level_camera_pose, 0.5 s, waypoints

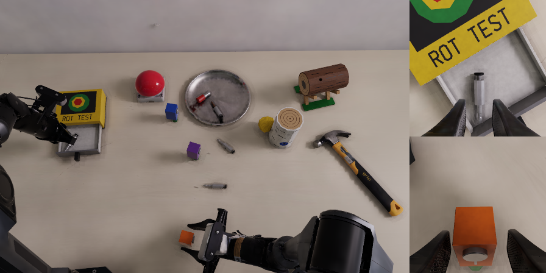R -40 830 115, -83 50 23, 26 0 96, 49. L -392 798 386, 12 97 23, 89 -1 -46, 23. Camera 876, 0 90 43, 100 0 0
R490707279417550523526500596049 L402700346512597523589499454023

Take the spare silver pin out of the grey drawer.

R502701278417550526530500595089
